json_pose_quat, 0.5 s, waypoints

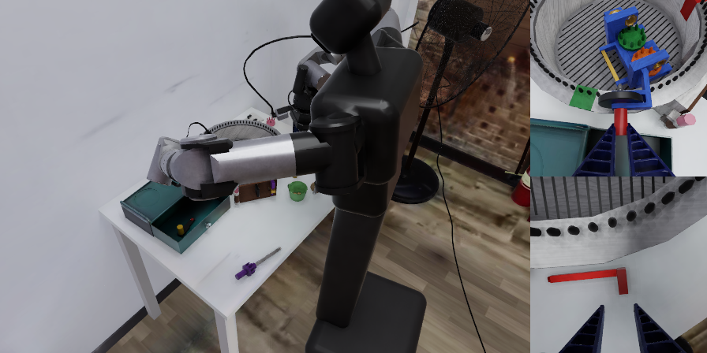R 281 -293 71, 18 13 -97, 65 -76 2, 32. L 429 74 128, -2 -70 -71, -100 4 -1, 14. Camera -151 858 1044, 31 -65 -70, -90 -44 1
{"right": {"position": [0.281, -0.293, 0.071], "rotation": [0.029, -0.931, -0.348, -0.110], "gripper": 0.032}, "left": {"position": [0.429, 0.074, 0.128], "rotation": [0.272, 0.641, -0.666, 0.266], "gripper": 0.014}}

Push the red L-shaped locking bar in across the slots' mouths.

{"right": {"position": [0.277, -0.303, 0.057], "rotation": [0.019, -0.919, -0.373, -0.123], "gripper": 0.031}, "left": {"rotation": [0.273, 0.641, -0.666, 0.267], "gripper": 0.000}}
